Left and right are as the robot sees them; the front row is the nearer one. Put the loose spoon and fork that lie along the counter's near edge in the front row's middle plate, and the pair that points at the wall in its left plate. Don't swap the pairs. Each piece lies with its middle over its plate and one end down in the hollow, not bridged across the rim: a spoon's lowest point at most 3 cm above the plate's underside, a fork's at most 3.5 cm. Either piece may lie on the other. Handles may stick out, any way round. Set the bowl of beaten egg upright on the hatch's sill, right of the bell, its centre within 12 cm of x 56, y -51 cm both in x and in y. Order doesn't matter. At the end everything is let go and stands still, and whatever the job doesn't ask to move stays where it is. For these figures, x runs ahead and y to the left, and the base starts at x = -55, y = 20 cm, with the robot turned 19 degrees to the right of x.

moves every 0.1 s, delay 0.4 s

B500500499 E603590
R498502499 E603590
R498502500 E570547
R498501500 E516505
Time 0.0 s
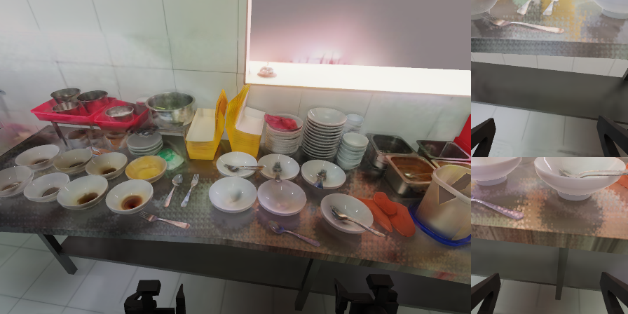C536 R579656328503535594600501496089e568647169 L455659327501536593600500499089e459646168 E503538

R498501500
R498501500
R494497502494495499500 L488498501497499501500
R490493502489490498500 L477495501493499502500
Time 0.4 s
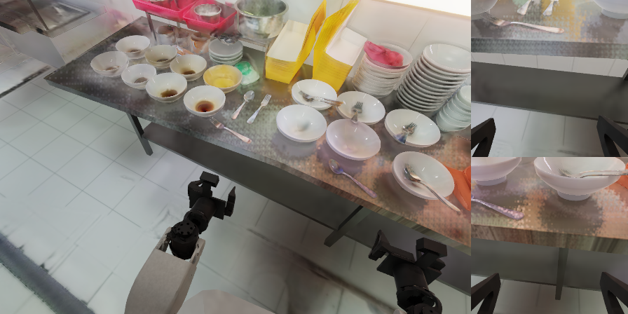C554 R608651295536535587592501461089e541642150 L491654338533536587593500464089e439641187 E521553

R489487503488488497500 L469491503492498502500
R492484504488488496500 L471491503493499502500
R492486504488488496500 L473493502493499502500
R490486505488487496500 L473492502493499503500
R493487504490490496500 L477492502494499502500e483501511
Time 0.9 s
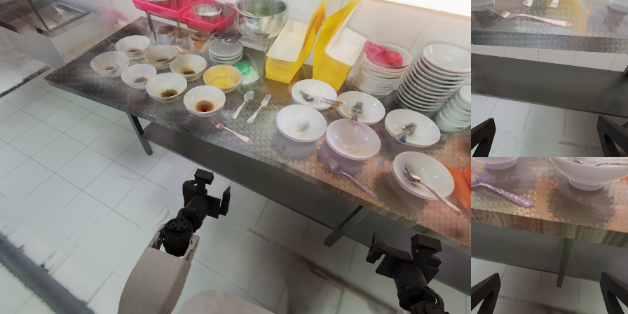C554 R604652295529544585595497469089e547643150 L485653338532543585594499465089e438641188 E521553

R495489503492492497500 L482492502495499501500e483500511
R496491502492493498500 L483494502495499502500
R494494501492493498500e621451495 L483495502495500502500
R497493501494495498500e611453496 L489494501497500501500
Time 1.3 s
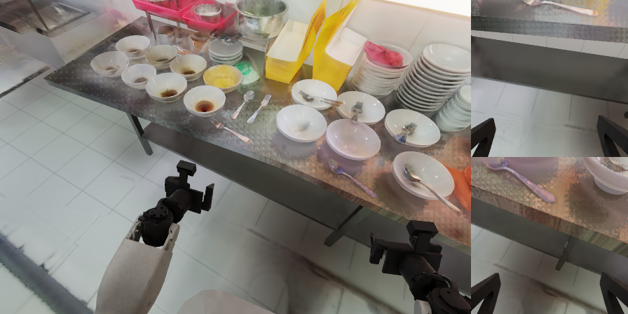C554 R601648296517558580599490486089e564643151 L474651339529552580595498468089e433641191 E521553

R500493500491494496500e622448505 L489493502498500501500
R498493499489492496500e631439515 L487494501496499501500
R494493498486490496500e636430525 L484493501495499501500e483497510
R496492497484489495500e640418534 L481491503496499502500e479496512
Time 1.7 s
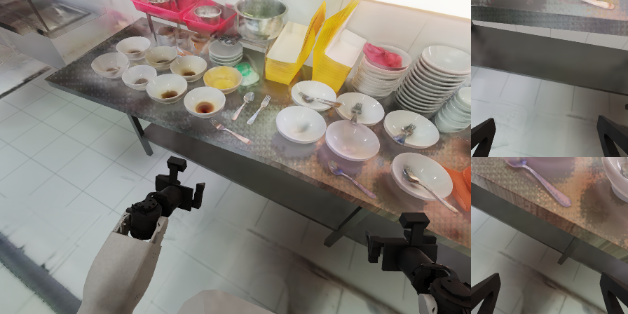C554 R591648303511563577599489496089e573643157 L462653344526558577595497469089e424643198 E521553

R497491496483488495500e639409543 L483492502496500502500
R498490495481487494500e635402550 L481493502496499503500
R501490493481488493500e625400552 L485494502496500502500e439477518
R505490492481488493500e614400552 L485495501496501503500e440474518
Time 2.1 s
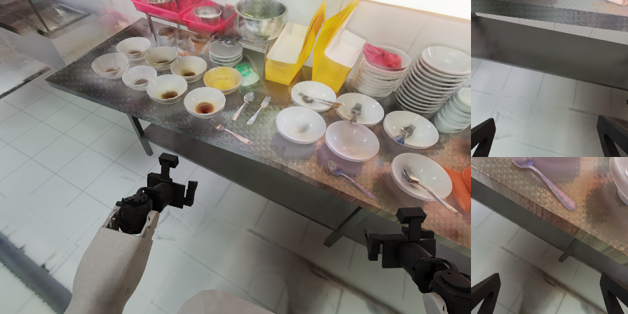C554 R590647305507566575599488501089e596635159 L455652344525563574596497471089e419642201 E521553

R509490491481489492500e602401552 L485495501496501503500e449475517
R512489491481490492500e590404550 L486494501496501503500
R514489490482491492500e580407549 L486494501497500502500
R514489490482492492500e571409548 L487495501497500502500
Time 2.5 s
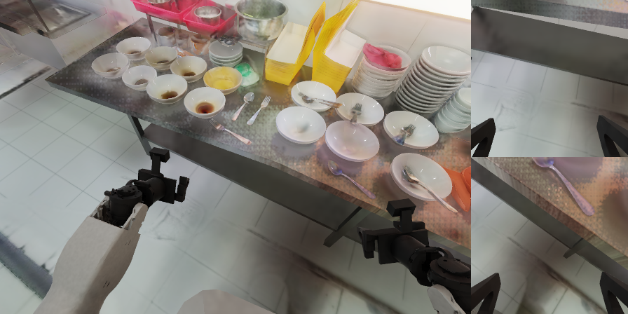C554 R585645306501571570599488511089e616625166 L449650345522567571596496473089e405638206 E521553

R514489491483492493500e565410547 L489497500497500501500e471480510
R515488491483492493500e559411547 L488497500496500502500
R515488492483492493500e554412547 L486495501497500502500
R515487492483492493500e551410549 L486495501497500502500e476480510
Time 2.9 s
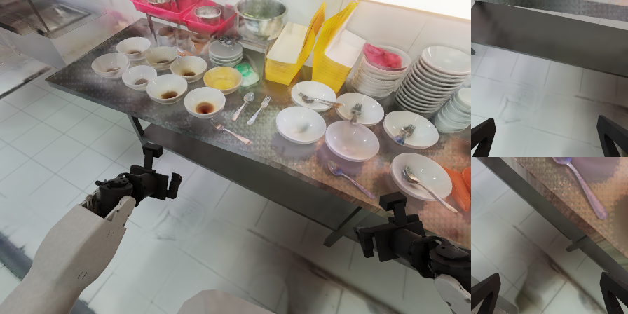C554 R582644306496577564597487521089e632613175 L444649346521571568596497473089e391631212 E521553

R515486492482492493500e548408550 L489497500497500501500e475478510
R515486493482491493500e546405552 L487497501496500503500
R516485493481491492500e544401554 L486495502497499502500
R516484493481491492500e542397556 L488495501497500501500e481480509
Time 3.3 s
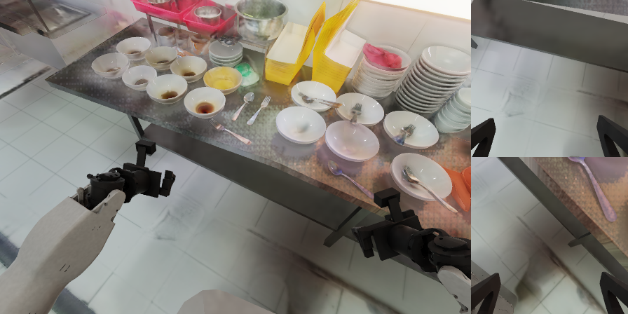C554 R579643306494581559595487528089e640603183 L440648346520574564597497474089e382626215 E521553

R516484493480490492500e540392559 L488497500497500501500e477476510
R517483493479490492500e538387561 L486497501496500503500
R517482493478489492500e535383564 L486495502497499503500
R518481493478489491500e533377566 L489496501497500501500e481476510
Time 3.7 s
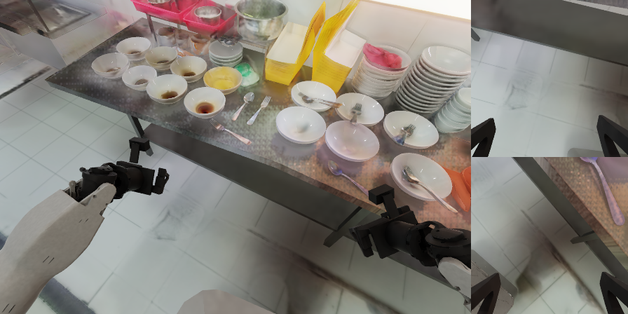C554 R577642306491584554593488534089e645596189 L435647346518577561597496475089e375620218 E521553

R517478493475486490500e530364575 L484496500495500501500e476469511
R515477493475486492500e526363573 L476495501494500503500
R518477492475487491500e523363570 L483495502496499503500
R521478493475487490500e520366567 L494496499e484448509
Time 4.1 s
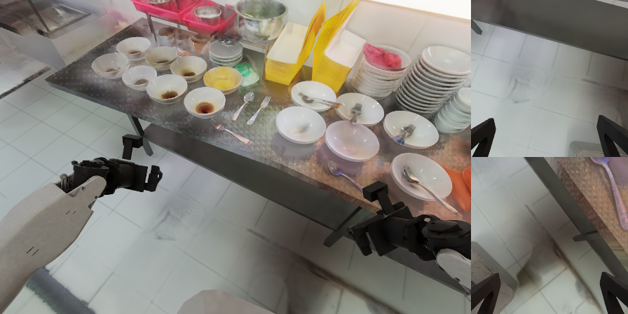C554 R575641307490586550591488539089e648590195 L431646346517580557597497476089e369613221 E521553

R521483494477487491500e516372564 L491493499496500501500e480439512
R523491494478488491500e513383562 L489492500497501502500
R524501493478489491500e510394558 L491492503
R527507493478490489500e507405554 L500493500e496461507
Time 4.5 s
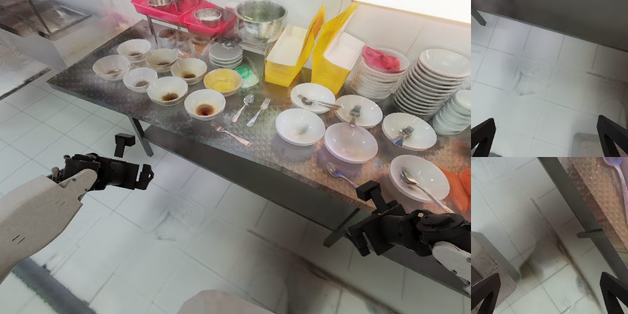C554 R580642300487589544589490545089e658584196 L431650340514584553598497478089e370606217 E521553

R524510496481489492500e504415552 L493492498496499500500e494458509
R524513497482490492500e501426548 L488489502497500502500
R523515499485492492500e498437544 L491489505
R522515500486493491500e496449539 L499493501
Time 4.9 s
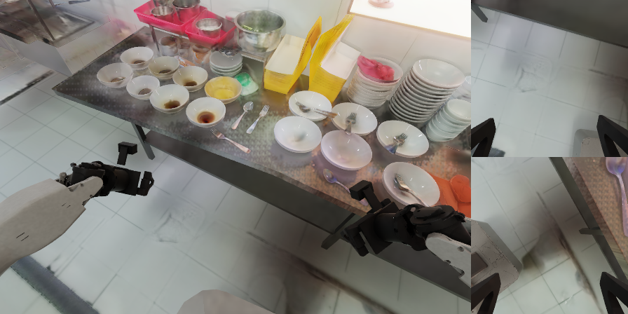C554 R579644301486592537586492551089e660577204 L429659341513585551598498478089e366598221 E521553

R514509504490492494500e494459533 L492491500498499500500
R506497507495494496500 L490489503
R499487508499498498500 L493489505
R498493500496499497500e493479512 L500494502e502467511
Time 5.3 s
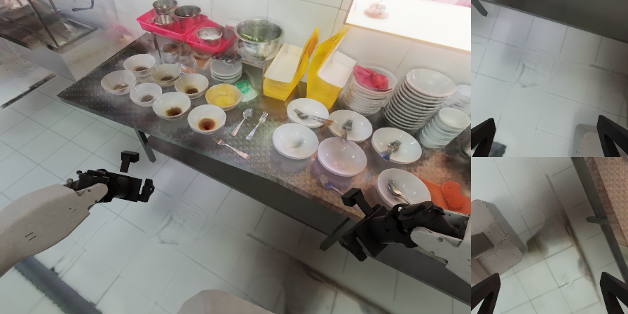C554 R579656299487596523582497558089e658572213 L424670341512587548598498478089e362598224 E521553

R496494498495496500500e491476513 L491494501497500501500e500459513
R495494497494496500500e490475514 L488489503497500502500e502460512
R496493499496498498500e490475514 L491488506e506467508
R499494499496499496500e489477513 L499491503e509471506
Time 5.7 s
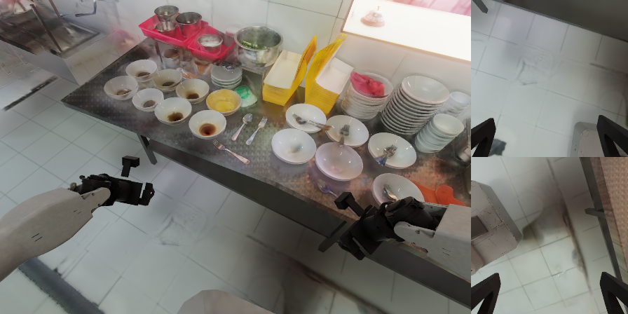C553 R581664304491598517578497562089e655570223 L422675345512587547598498479089e362597230 E521553

R484496495498496499460e489489509 L497491502499500500460e506476504
R469497493501494503460e490502504 L490489504498499501460e502480504
R463500491502493505460 L489491504498499501460e501484504
R461504488503493506476 L489495502497500501477e500485504
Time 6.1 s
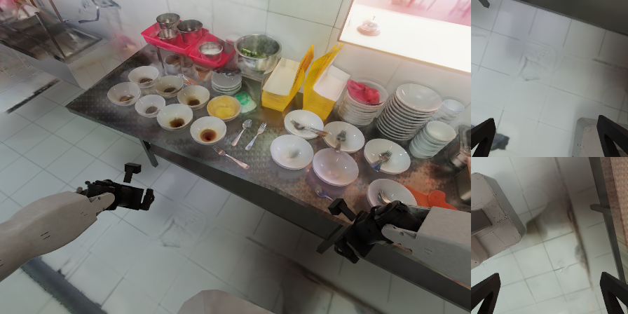C553 R580672303491599511576500565089e653573226 L419683343511589544598499479089e361595232 E521553

R463505487503493506492e490522490 L488497499497500501493e500486503
R465503490503493506500e489525487 L489497499497500501500e500486503
R461505488503493507500e488525488 L489497499497500501500e500486504
R460509482502493507500e487521491 L489497500497500501500e500485505
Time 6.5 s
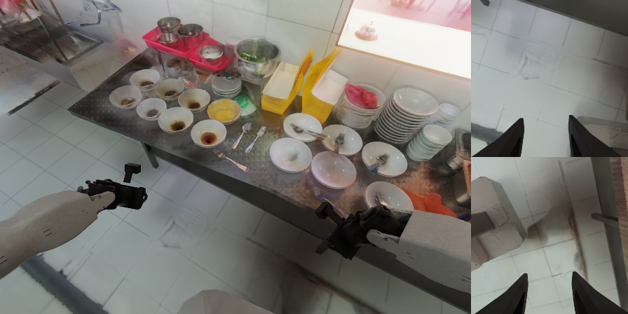C553 R575674302487598514572500570036e656577227 L422683344510590543598498480035e365593234 E521553

R461507483502493507500e487516494 L489496500497499501500e500486505
R462503489503493506500e487515496 L489497500496499501500e500486505
R462501492504493506500e486514497 L489497500496500501500e500487505
R464501492504494506500e486513497 L488496501497500502500e500487505
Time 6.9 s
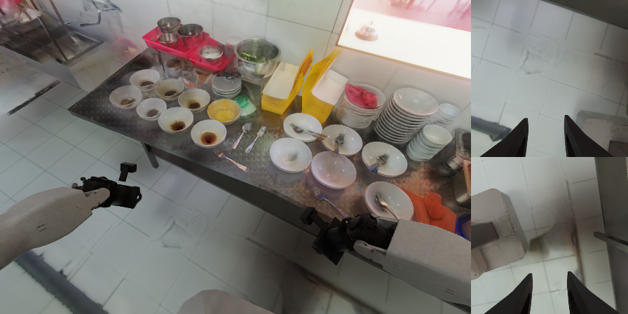C553 R563675300479596518565500576031e653585226 L418683344509591539598498481031e364590236 E521553

R462503485502493507500 L489493501
R464503487503493506500 L491491503498500501500
R467501492504494505500e487517498 L490495501497500501500
R478499496502496504500e489516494 L494497500
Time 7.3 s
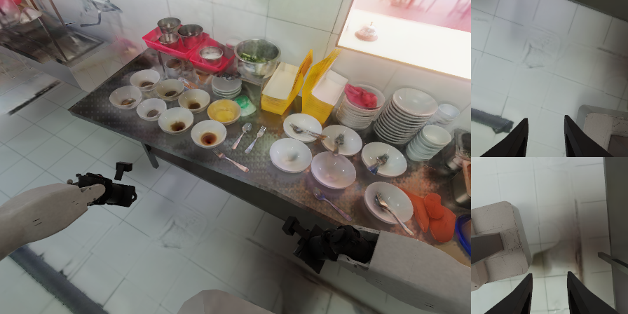C553 R549677298469593522557500582031e649593225 L413684343508593535598498482031e363587237 E521553

R480502492500497504500 L495498499498500501500
R482504490500497503500 L495498499e497489506
R483501495502497503500 L494497501499500500500e497488507
R485500496502497502500e492509495 L494497501499500501500
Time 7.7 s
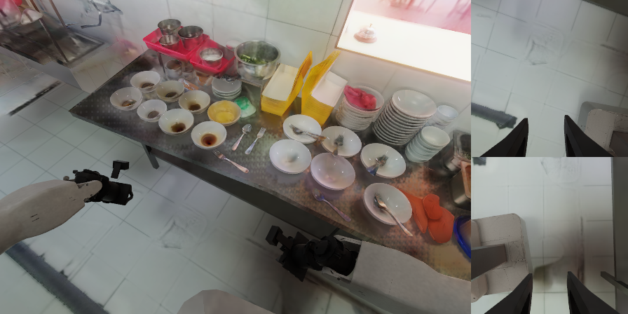C553 R533683296461589523549499587031e642603228 L406687343506594533599499484031e359589237 E521553

R488500497501498502500e492510493 L496497501
R490502494500499502500 L497498500
R491503493500498501500 L497498500
R492501496 L496498499498500500500
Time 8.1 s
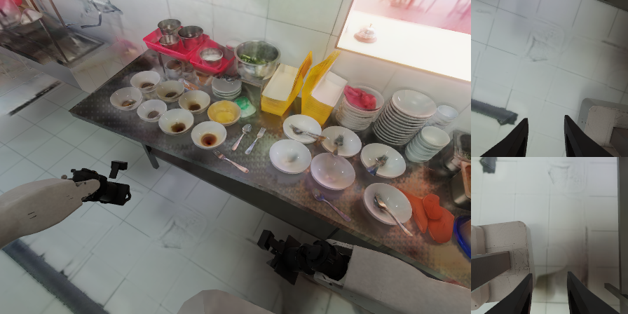C553 R526683293456587523546500589031e640607227 L404687343506595531599499484031e359587238 E521553

R491499498501498501500 L497498500
R493499498e495506494 L497498501
R496500498e496505493 L499498501
R498502496 L499498500
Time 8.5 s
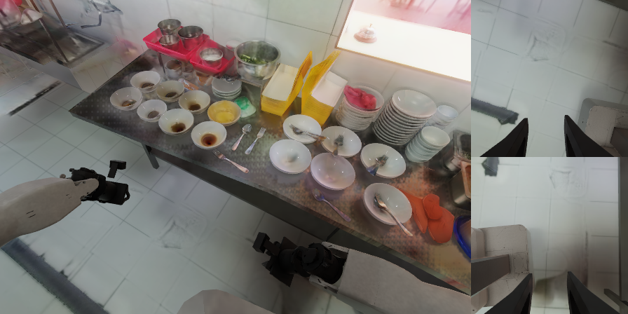C553 R523684292454586523544500590031e638610226 L403687343506595530599499484031e358587238 E521553

R499502495 L499498500
L499498500
L500498500
L500498500
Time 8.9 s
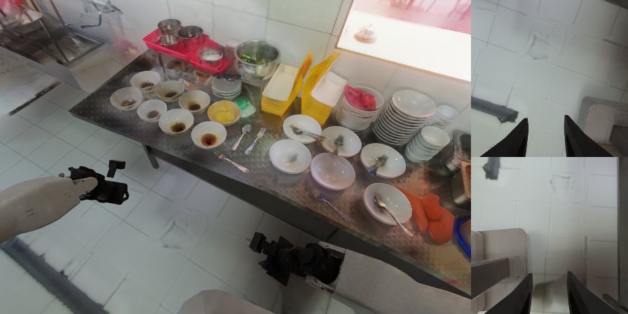C553 R521684292453585523543499590031e637612225 L402687343506595529599499484031e358586239 E521553

L500498500
L500498500
L500498500
L500498500
L500498500
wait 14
B505499497
B510498494
B515498492
L500498501 B518497490
R501498501 L500498501 B519496490
R500498501 B519496490
B519496490
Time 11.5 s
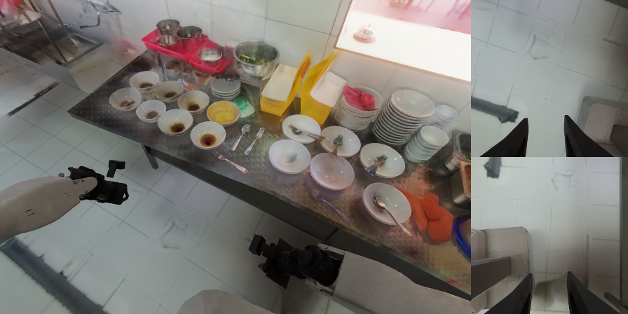C553 R521684292453585523543499590031e637612225 L403687343506596529599499484031e359586240 E521553

R500498500 B519496490
R500498500 B520496490
R500498500 B520495490
R500498500 B520495491
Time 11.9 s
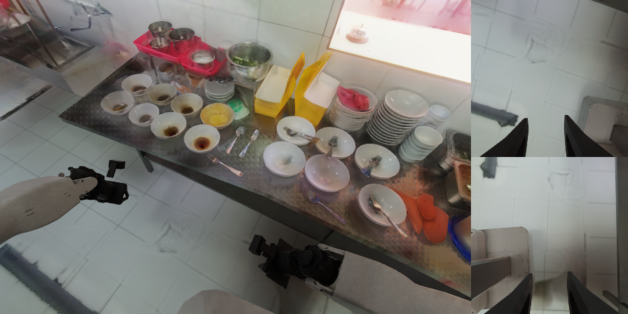C553 R520685293453585523544499590031e635612224 L402687346506596529598499482031e357586243 E521553

R500498500 B520495491
B519496491
B519496490
B519496490
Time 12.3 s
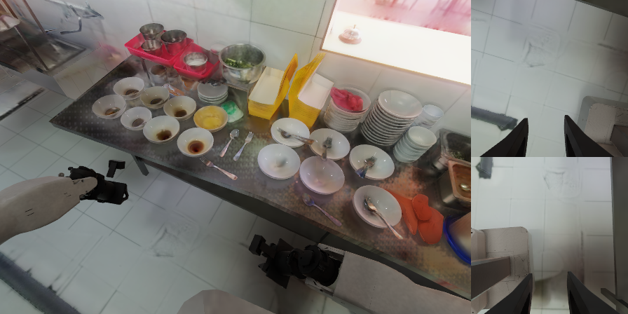C553 R521686288454585524545499590031e635614218 L403688342506596529598499482031e357588239 E521553

B519496490
B520496490
B520496490
B520495490
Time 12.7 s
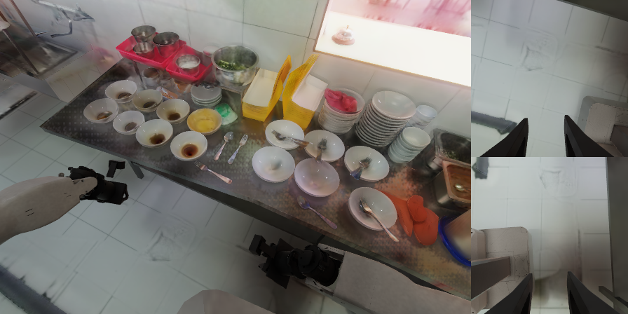C554 R521683291453585523543499590031e637611223 L403685343506596529599499483031e358584239 E521553

B519495490
B519495490
R500498500 B519496490
B519496491
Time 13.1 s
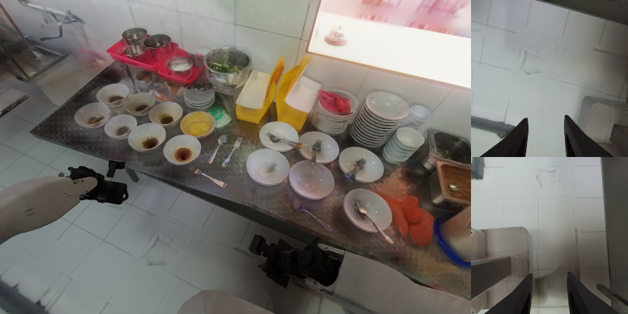C554 R521684294453585524544499590031e636611225 L404685348506596529598499482031e358585245 E521553

R500498500 B520496491
B520496491
B520496490
L500498500 B520496490
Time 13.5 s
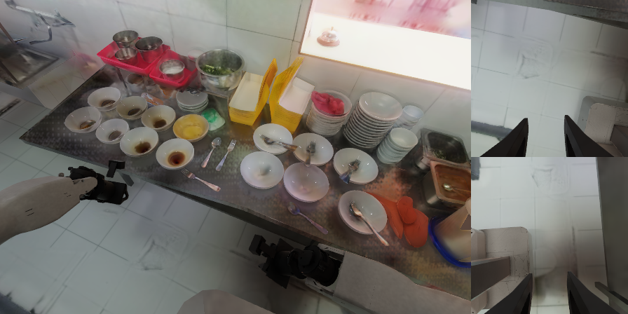C553 R519679292453585523544499590031e634607223 L401681344506596529598499483031e356580241 E521553

B519495490
B519495490
B519495490
R499498500 B520496490
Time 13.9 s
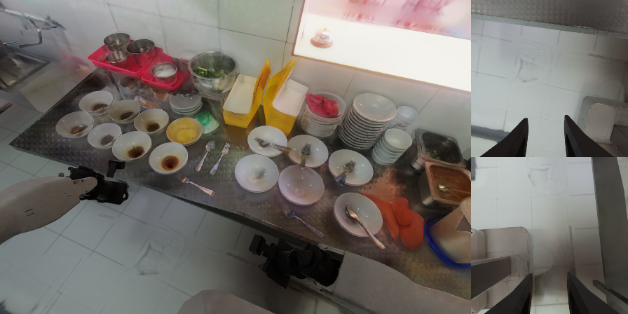C554 R519687295453585523544499590031e634614226 L401689347506596529598499483031e356588244 E521553

B520496490
B520496490
B520496491
B520496491
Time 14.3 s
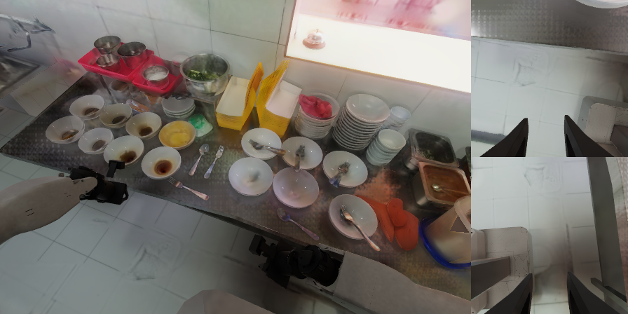C554 R522685292453585523544499590031e636612223 L404687345506596529598499482031e359586242 E521553

B519496490
B519496490
B519496490
B520496490
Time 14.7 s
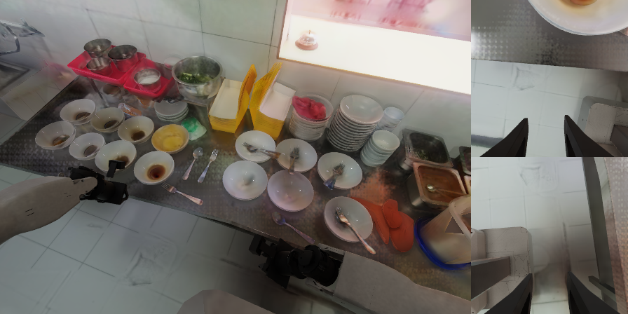C553 R524686295453585523543499590031e640613228 L406688347506596529599499484031e362587243 E521553

B520496491
B520495490
B520495490
B520495490
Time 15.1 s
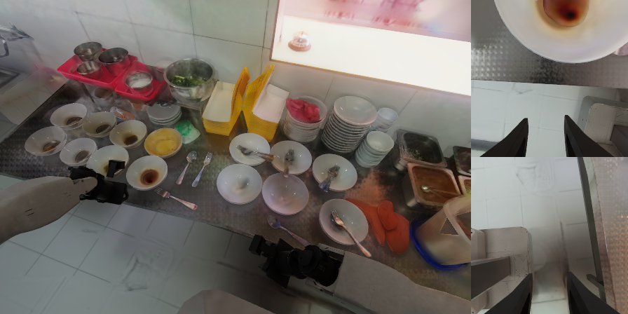C554 R520685291453585523544499590031e634613222 L402687344506596529598499482031e356586241 E521553

B520496490
B519496491
B519496491
B519496490
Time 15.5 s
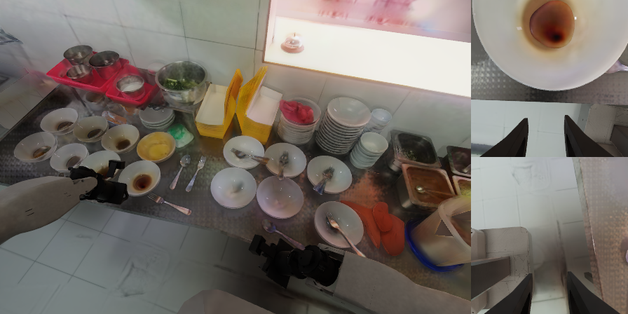C554 R521686289453585523544499590031e636613221 L404687342506596529598499482031e358587239 E521553

B520496490
B520496490
B520496490
B520496490
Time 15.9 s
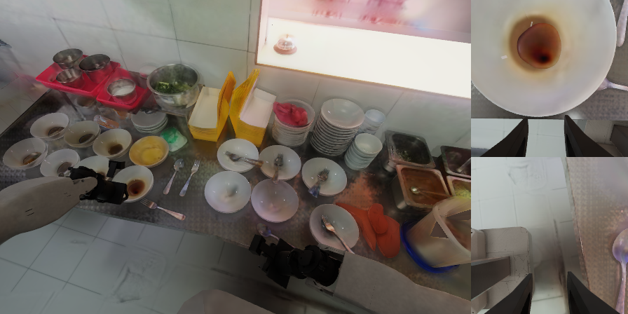C554 R520684290453585523543499590031e635611222 L402685343506596529599499483031e357585240 E521553

B520496491
B520496490
B520496490
R500498501 B519496490
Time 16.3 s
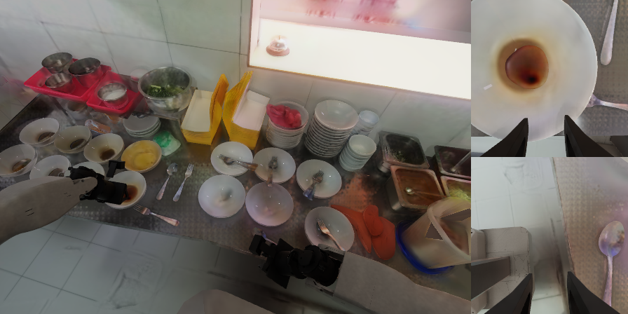C554 R522685292453585523544499590031e637612223 L404687345506596529598499482031e359586242 E521553

B519496490
B519496491
B520496491
B520496490
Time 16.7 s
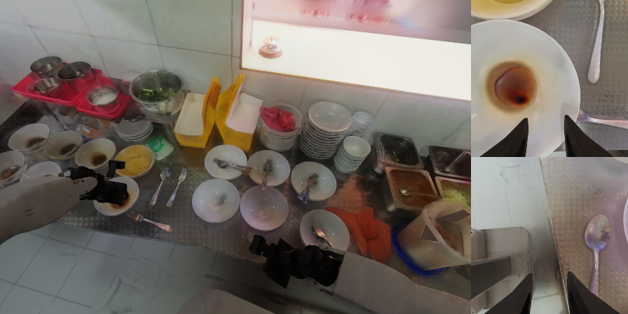C553 R520683291454585524544499590031e634611222 L402685345506596529598499482031e356585242 E521553

B520496490
B520495490
B520495490
B520496490
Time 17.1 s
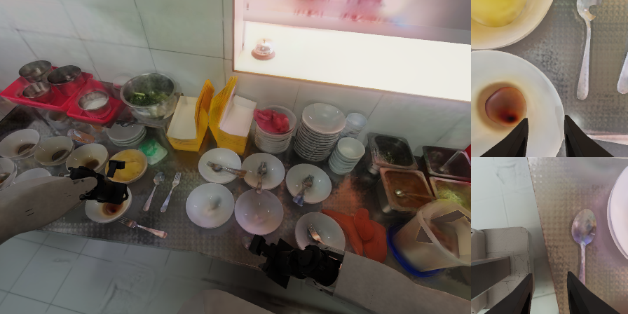C554 R525682291453585523544499590031e640610222 L407684344506596529598499482031e362584241 E521553

B520496491
B520496491
B520496490
B515497493
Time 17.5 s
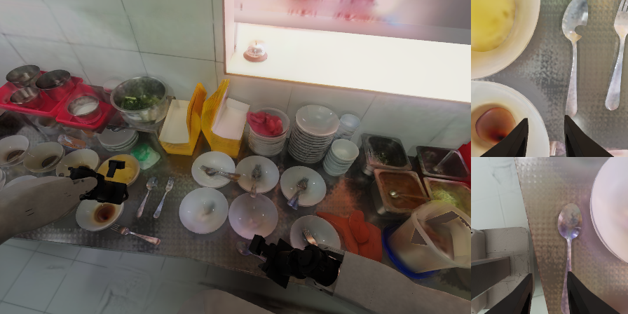C554 R521686292453585523543499590031e636614224 L402688344506596529599499483031e358587240 E521553

B510497496
B505498499
hold
hold
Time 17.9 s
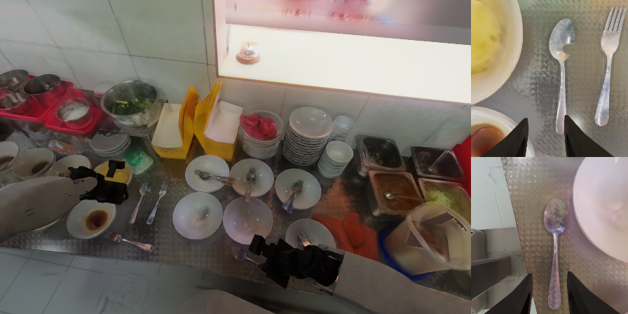C554 R521685289453585523544499590031e635613220 L403687343506596529598499482031e357586239 E521553

hold
R494511503 L505510503500499501500
R486524505500501501500 L509522506
R486523505 L509519509
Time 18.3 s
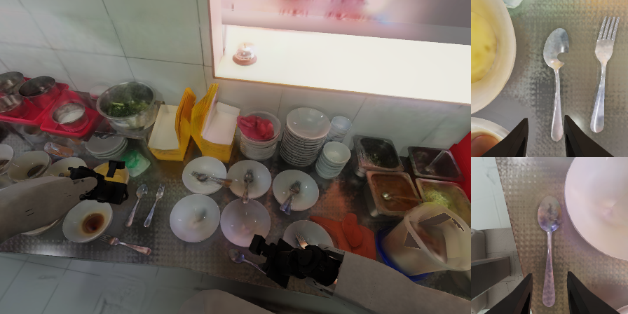C554 R521684291454585524545499590031e635611222 L403686345506596529598499482031e357585243 E521553

R485524500 L506515516
R487523502e482518496 L504514518503499500500e505503520
R490524504e482518494 L504516514e505503519
R492516499 L501506510
R493513495 L499502512
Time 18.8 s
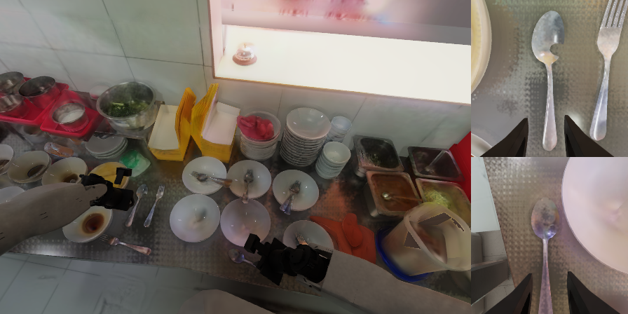C554 R518691294454585524546499589031e631615224 L406694343505596526598499482031e359588245 E521553

R495511499 L500505509
R497511502 L501509505e503502507
R498510501e493507494 L501509501e502501506
R497508499e493507492 L500505502
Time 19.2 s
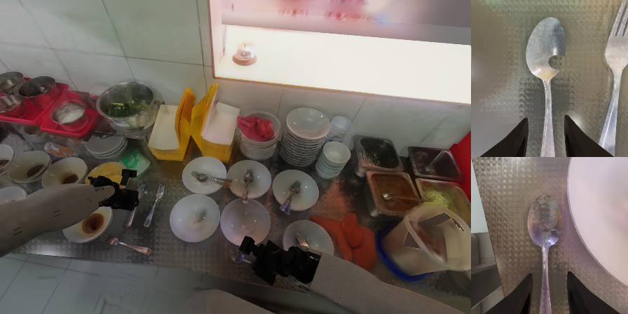C554 R515700295454585524546499589031e625621223 L407701348505596528598500482031e361591251 E521553

R496508496 L499501507
R496508497 L500502507
R497506500 L501503505
R498505500 L501506500e502500504
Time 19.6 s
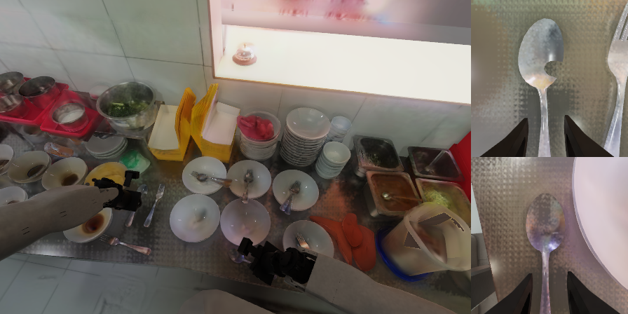C554 R514703296454585525545499589031e623623223 L408705348506596528598499482031e362593253 E521553

R498502499 L501503500e500498504
R499501498e497502495
R499500498e498502495 L500497502
R498501496 L499498501
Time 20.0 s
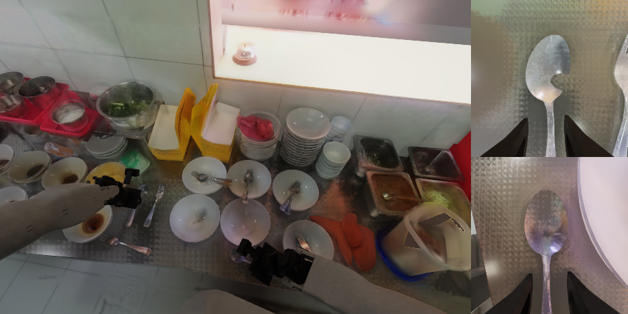C554 R513706296454585525546499589031e621625222 L407706350505596529598500482031e363594254 E521553

R499500498 L499498501
R499499498 L500498501
hold
hold
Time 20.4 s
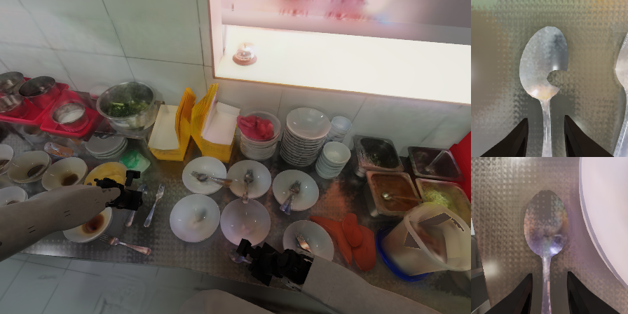C554 R513707296453585525546499589031e621626221 L408707350505596529598500483031e363594254 E521553

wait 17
L500499500
L500501499
L499501499
L499501500
L500501501
L500500500
hold
hold
hold
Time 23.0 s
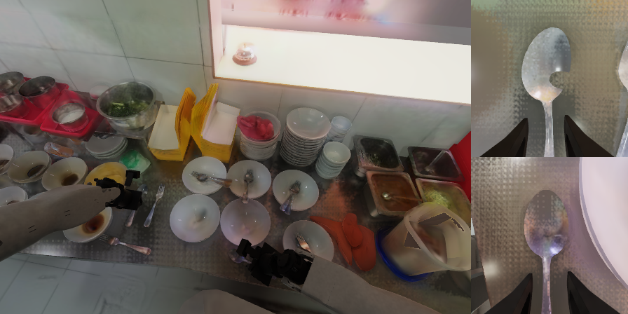C554 R513707296453585525546499589031e621626221 L408708350505596529598500483031e363594255 E521553

R500499500499501500469 L501499500500500500468
R500499500499501500469 L501499500500500500468
R502499504501501500483 L502500499499500499483
R504499507502501499493 L502500498499500499493
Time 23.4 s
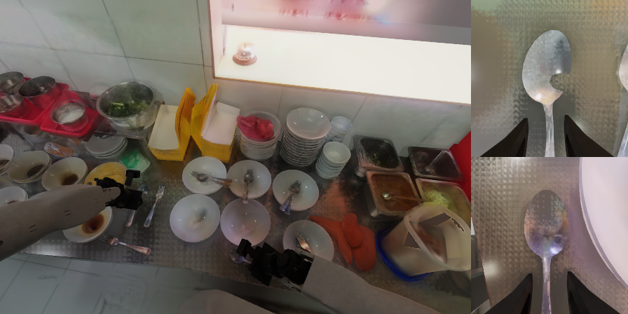C554 R513707296453585525546499589031e621626221 L407708350505596529598500482031e363595255 E521553

R505499506501501499493 L501500498499500500493
R505499507501501499493 L501500498500500500493
R503480501 L501478498
R501461495 L500456498
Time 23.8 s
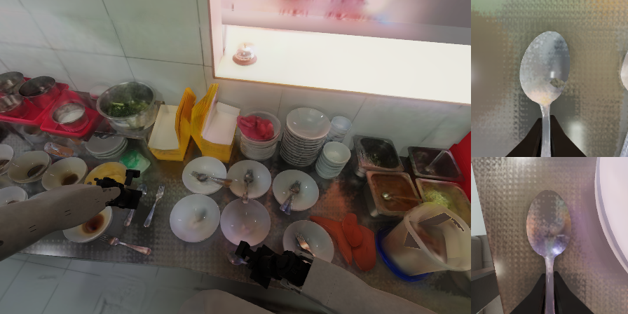C554 R511707294452585523545502589008e620626220 L407708351505595529598501482008e364595255 E521553

R499445499 L499442498
R502441508502502500493 L495435503500502503493e479437512
R505451521501508497493 L513440493498502502493e485455504
R506461530500514495493 L532444481495503502493e490471498
R502476527498514496493 L544458473493503502493e495481503
